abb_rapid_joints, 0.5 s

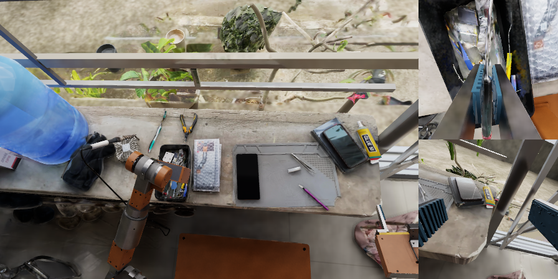R joints 70 -69 -83 -118 14 29 -8, 392 -401 143, 94 -1 -35, 10 -96 27, 88. L joints -106 -101 114 -104 6 115 -11, 474 252 78, 15 -2 -99, -20 -98 -1, 7. Camera 304 33 870, 34 12 -93, 8 -99 -10
T_ROB_R: MoveAbsJ [69.6,-69.1,-83.0,-118.3,13.7,28.9,-8.0], vmax, fine, tool0;
T_ROB_R: g_MoveTo 88.0;
T_ROB_L: MoveAbsJ [-106.5,-100.8,113.8,-104.5,5.9,115.2,-11.2], vmax, fine, tool0;
T_ROB_L: g_MoveTo 7.5;

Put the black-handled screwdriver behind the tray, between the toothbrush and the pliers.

T_ROB_R: MoveAbsJ [69.4,-68.9,-83.0,-117.9,13.7,28.4,-8.0], vmax, fine, tool0;
T_ROB_L: MoveAbsJ [-113.0,-100.3,109.5,-93.6,4.3,109.9,-6.8], vmax, fine, tool0;
T_ROB_L: g_MoveTo 0.0;
